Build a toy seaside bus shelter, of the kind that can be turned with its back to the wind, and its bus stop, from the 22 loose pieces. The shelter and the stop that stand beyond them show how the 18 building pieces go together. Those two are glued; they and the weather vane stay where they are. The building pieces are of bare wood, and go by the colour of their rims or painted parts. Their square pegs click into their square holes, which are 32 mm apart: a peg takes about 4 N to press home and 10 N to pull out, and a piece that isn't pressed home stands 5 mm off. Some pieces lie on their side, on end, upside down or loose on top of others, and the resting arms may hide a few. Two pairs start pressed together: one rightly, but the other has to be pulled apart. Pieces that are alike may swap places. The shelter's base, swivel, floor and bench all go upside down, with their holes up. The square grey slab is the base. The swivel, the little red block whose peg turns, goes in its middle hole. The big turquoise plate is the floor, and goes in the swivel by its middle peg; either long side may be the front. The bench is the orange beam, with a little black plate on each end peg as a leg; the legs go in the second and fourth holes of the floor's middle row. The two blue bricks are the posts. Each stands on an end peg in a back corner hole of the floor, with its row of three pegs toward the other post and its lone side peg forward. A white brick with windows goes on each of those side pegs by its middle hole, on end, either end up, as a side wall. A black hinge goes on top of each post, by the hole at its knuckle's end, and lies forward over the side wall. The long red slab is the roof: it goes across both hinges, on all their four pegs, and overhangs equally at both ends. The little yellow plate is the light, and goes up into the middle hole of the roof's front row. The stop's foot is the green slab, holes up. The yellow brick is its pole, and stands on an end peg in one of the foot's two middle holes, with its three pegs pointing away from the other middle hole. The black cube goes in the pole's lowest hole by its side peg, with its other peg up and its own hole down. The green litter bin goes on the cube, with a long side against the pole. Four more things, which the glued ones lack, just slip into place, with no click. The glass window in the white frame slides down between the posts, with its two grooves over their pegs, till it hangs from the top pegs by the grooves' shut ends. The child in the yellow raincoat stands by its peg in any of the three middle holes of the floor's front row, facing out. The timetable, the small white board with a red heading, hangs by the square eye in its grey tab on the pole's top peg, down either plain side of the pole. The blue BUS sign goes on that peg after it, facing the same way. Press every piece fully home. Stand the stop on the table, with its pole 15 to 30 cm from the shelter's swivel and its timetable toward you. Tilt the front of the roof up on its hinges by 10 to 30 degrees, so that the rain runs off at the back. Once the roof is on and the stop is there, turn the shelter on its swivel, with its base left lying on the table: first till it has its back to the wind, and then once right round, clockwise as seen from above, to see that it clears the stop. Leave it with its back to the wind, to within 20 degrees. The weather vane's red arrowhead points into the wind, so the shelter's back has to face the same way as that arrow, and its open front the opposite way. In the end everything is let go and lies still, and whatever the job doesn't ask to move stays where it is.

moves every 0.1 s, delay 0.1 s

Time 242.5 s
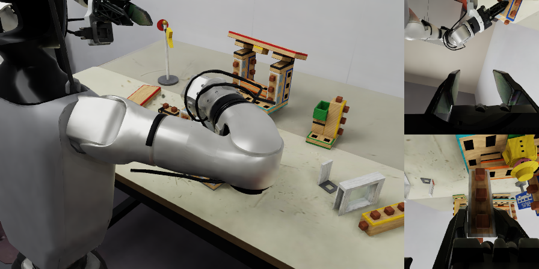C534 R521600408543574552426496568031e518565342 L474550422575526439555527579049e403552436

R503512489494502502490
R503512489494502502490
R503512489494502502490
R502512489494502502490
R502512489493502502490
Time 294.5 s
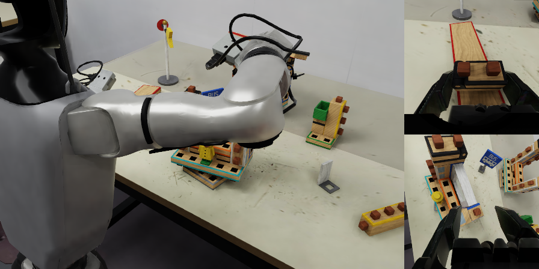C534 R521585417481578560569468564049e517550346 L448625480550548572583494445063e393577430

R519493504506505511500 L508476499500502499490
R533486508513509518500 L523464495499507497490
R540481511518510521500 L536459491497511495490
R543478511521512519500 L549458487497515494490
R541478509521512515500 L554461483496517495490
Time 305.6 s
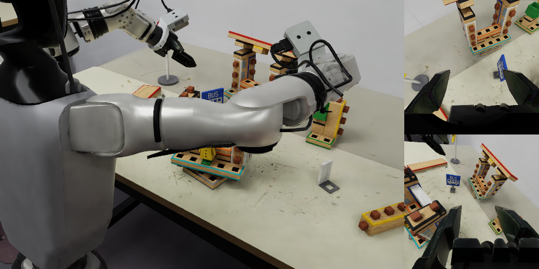C534 R545576422477544587591478536049e519557353 L492590481566563541545511411080e427563440

L437540521485469505500
L438542514484470505500
L441542505484471504500
L444543499484472504500
L452540496486476503500
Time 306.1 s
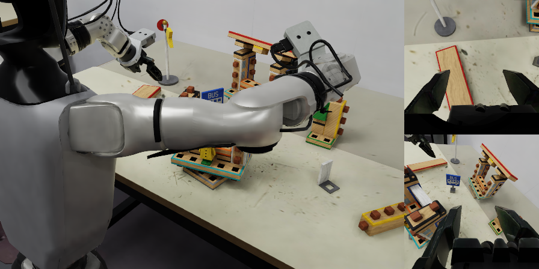C534 R545576422477544587591478536049e519557353 L464608490537578551581501441080e418570440

L461535495488480502500
L474528498492486501500
L484524501495491501500
L492515502497495501500
L495510500
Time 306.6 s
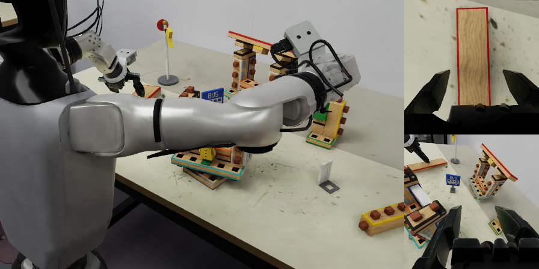C534 R545576422477544587591478536050e519557353 L451621490523585547593495462080e414576439

L494506500
L497503499
L497503499
L497503499
L498502499
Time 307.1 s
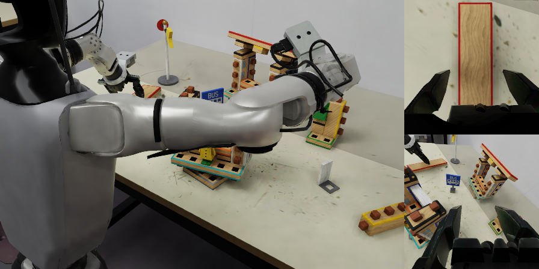C534 R545576422477544587591478536050e519557353 L451622490522586546593495464080e415576439

L498501500
hold
hold
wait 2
L502507504
L506513508500500499500
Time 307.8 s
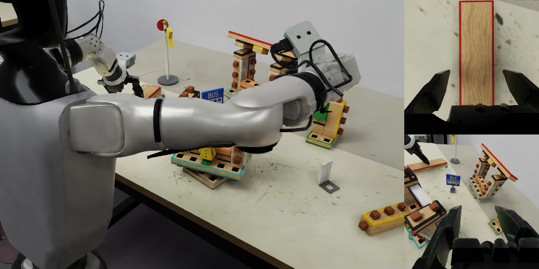C534 R545576422477544587591478536050e519557353 L450623490521586546593496464080e415576439

L506518511
L503519512
L500516510
L497512509
L497507506
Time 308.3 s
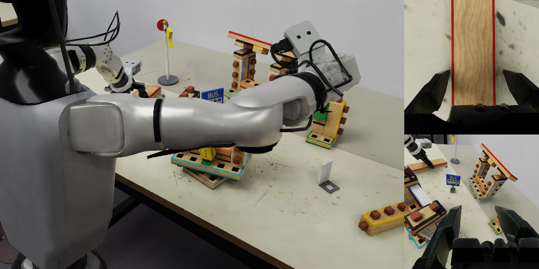C534 R545576422477544587591478536050e519557353 L453630493523586545593494464080e424576439

L497503503
L497501501501500501460
L500501500500501501460
L501501499500501500460
L500501499500500501460
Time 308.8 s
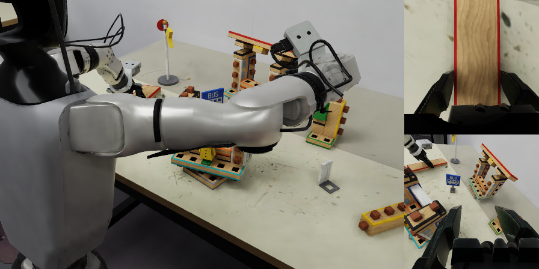C534 R545576422477544587591478536050e519557353 L453631494522586546593495464063e427576438

L502501499500501500460
L501501499499500500460
hold
hold
hold
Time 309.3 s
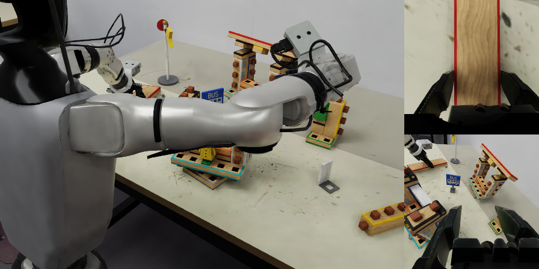C534 R545576422477544587591478536050e519557353 L453631494522586546593495464063e427576438

hold
R493490501 L502490495500504500490
R486479501 L503479492500507500490
R470468502497499500500 L511476479500519498490
R457464502495498500500 L518478470501528497490
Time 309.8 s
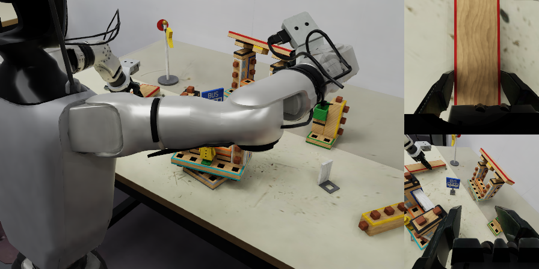C534 R544572421478544587591476535050e519555351 L451629493521587545592498460063e423576439

R444467502494498499500 L521484456501540498490
R438475502492499499500 L527486448501548497490
R432487502492499500500 L524489443502553499490
R431497502491500500500 L522490444503553499490
R433515501491500499500 L521490446503552499490
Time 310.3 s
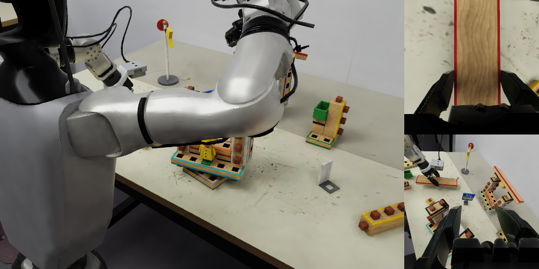C534 R518555423478550584589476538050e515546345 L459623472546586521546496412063e408572438

R434527501492500499500 L519489448503550499490
R438541500492499499500 L517491456503544498490
R441546500493499499500e507509523 L515495461503538498490
R447552500494499499500e509514530 L512503474503525498490
R452554500495500499500 L510508483503515498490
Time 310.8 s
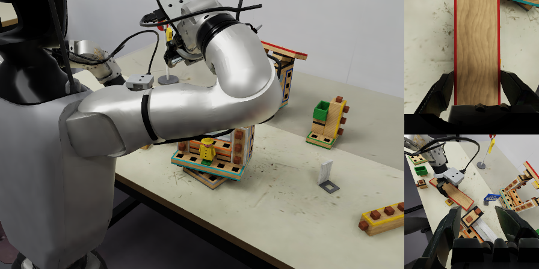C534 R493567424479558578589478540050e516545349 L465621452549586490485497401063e406569438

R457552501 L507505494502506498490
R462556501497501500500 L504500500501502498490
R468555500497501499500 L503496504501500497490
R472551502498501498500 L503495505501499497490
R479546501 L503496505501499497490
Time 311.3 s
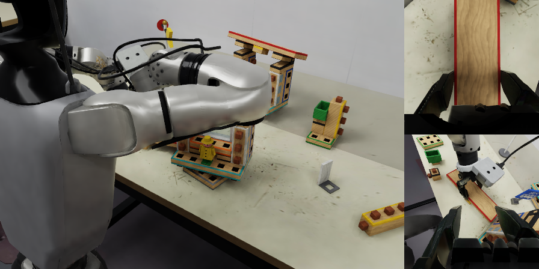C534 R471592424477564573587481545050e518556367 L467624446547587483471498404063e408571438

R483542501500501498500 L503496505502499498490
R490533502 L503495504
R492526502501501499500 L502496503
R495514501 L502498501
R497506500
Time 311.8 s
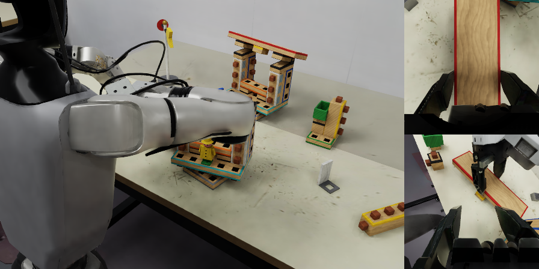C534 R464610424479567572588480544050e513571377 L468623447549586484471499404063e408571438

R498501500
R497501499
R497501499
R497500499
R498500499
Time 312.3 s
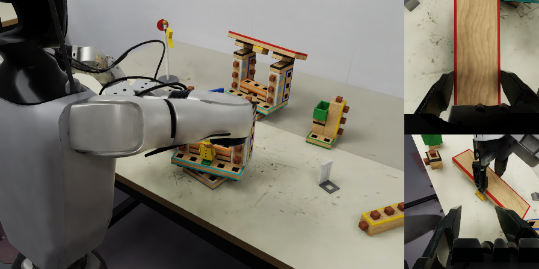C534 R464611425480566572588480543050e513572377 L468623447549586485471499404063e408571438

R498500499
R498500499
hold
hold
hold
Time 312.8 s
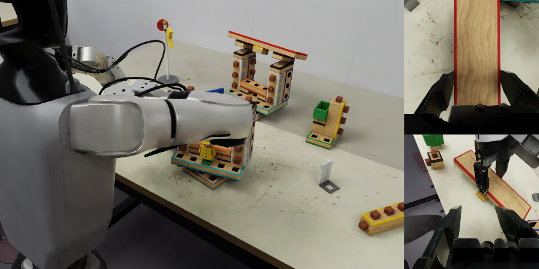C534 R463611424479566572588480544050e513572377 L468623447549586485471499404063e408571438

hold
L500501499
L500502497
L500502497
L500503498
L499504499
L499504499
L498504499
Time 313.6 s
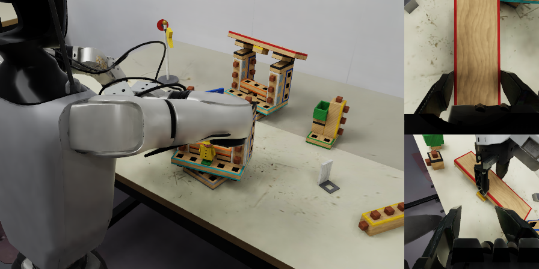C534 R463611424479566572588480544050e513572377 L468624446549586485471500404063e408571438

L499504499
L499504499
L499504500
L498505500
L498506500
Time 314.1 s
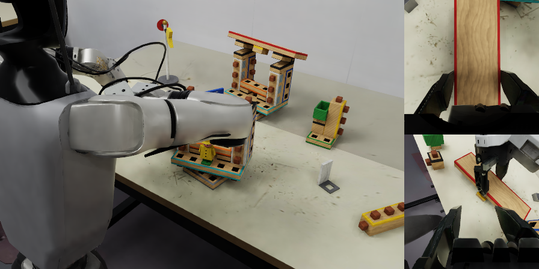C534 R463611424479566572588480544050e513572377 L469624446549586485471500404063e408571438

L498505499
L497505499
L496505499
L496505499
L496505499
L496505499
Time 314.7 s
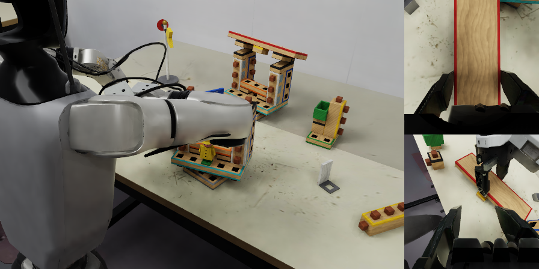C534 R463611424479566572588480544050e513572377 L469624447550585485471501404063e408572438

L496505499
L497504499
L497504499
L497504499
L497504498
L497504498
L497505499
L497503499
L497501499
L496501498
L495502499
L495502499
L496502499
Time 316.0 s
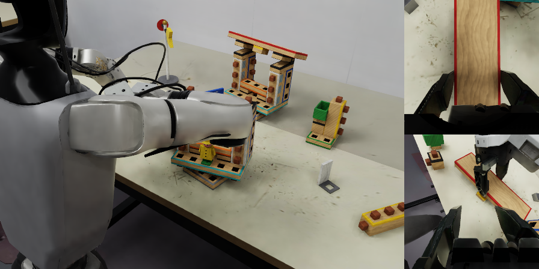C534 R463611424479566572588480544050e513572377 L469624446550585485470501404063e408571438

L496502499
L498499499
L499497500
L499497499
L501498499
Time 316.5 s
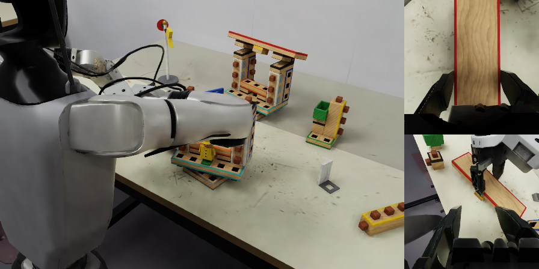C534 R463611424479566572588480544050e513572377 L467625446548586485471500404063e407571438

L502500499
L503501499
L503501500
L502500500
hold
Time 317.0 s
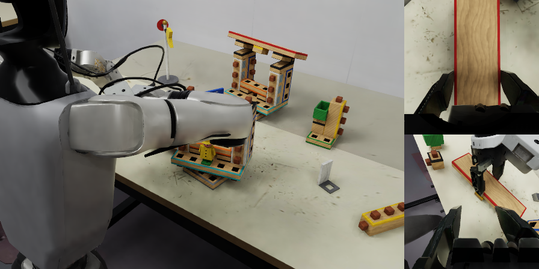C534 R463611424479566572588480544050e513572377 L467626446549586485471500404063e407572438

hold
hold
L500503499
L499505499
L498507499
L497509498501500500490
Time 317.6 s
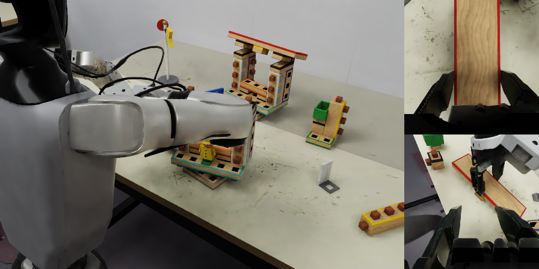C534 R463611424479566572588480544050e513572377 L467626446549586485471500404063e407572438

L497508498
L497505498
L498505498
L498505498
L498505498
L498505498
L498504498
L498504499
L498504498
L498505499
L498504499
L498504499
L498504498
L499502499
L500500500500500500490
R506493497499501502500 L498487500
R511486494498501503500 L496474500500499498490
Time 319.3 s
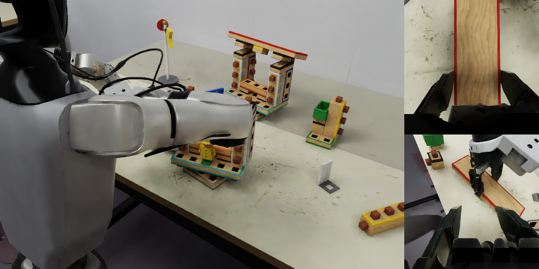C534 R464611424479566572588480543050e514571376 L467627446550585486471501404063e406571437

R518478490498502506500 L493453499500497496490
R521473488498502508500 L492439497501496493490
R528468484497502511500 L492429493501496491490
R531464482497502513500 L493426490500496490490
R532464480497503514500 L501424486498498488490
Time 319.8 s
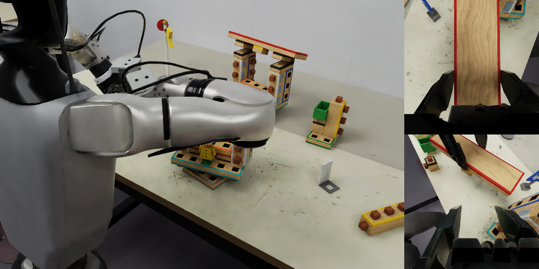C534 R476601419477567570592491538050e518561361 L462605447556582493478507403063e398561435

R529467480497502514500 L507425484497499487490
R534468479496502515500 L522433480494502486490
R542468477495503516500 L531441478492504486490
R548471476495505517500 L546454476490506488490
R549474475495505517500 L554463476490507489490e552503522
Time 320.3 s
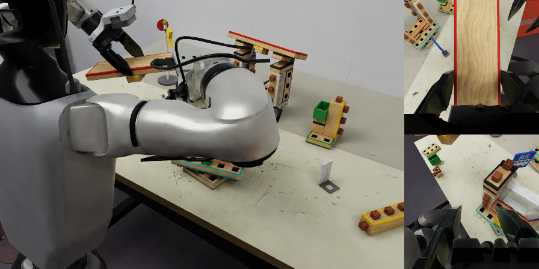C534 R492587408466565568593515532050e513549336 L470576439571569486476506403063e401553434

R546480478495505514500 L562478474493508496490e566501518
R543486479495506513500 L563487477496505502490
R535493483496506510500 L560503481503502512490
R529496486497505508500 L556518485507499520490
R518498491498504505500 L544528491509497522490
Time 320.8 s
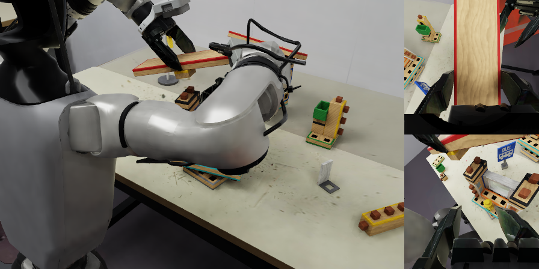C534 R509580400457562566590535526050e509547330 L498570424566570471461499408063e430551437

R511499496499503502500 L534532499509495520490
R505499498 L519530506506495513490
R504499499 L512523508505496507490
R504499499 L505511508503497502490
R504499499 L502503504
